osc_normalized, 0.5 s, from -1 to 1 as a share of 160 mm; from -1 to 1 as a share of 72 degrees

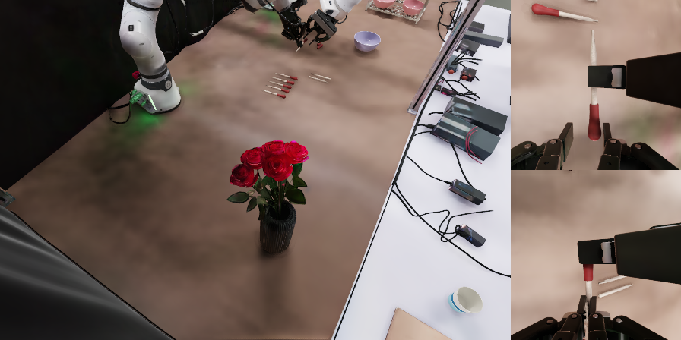R 391 22 121, 54 1 -84, 84 1 54, 5. L 407 84 116, -54 -8 -83, -84 -1 55, 36. Camera 847 -1140 869, -29 48 -83, 86 51 0

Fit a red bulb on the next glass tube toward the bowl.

[-0.048, -0.162, -0.020, 0.200, 0.154, -0.406, 1.00, 0.078, 0.493, 0.019, -0.013, -0.125, -0.057, 0.19]
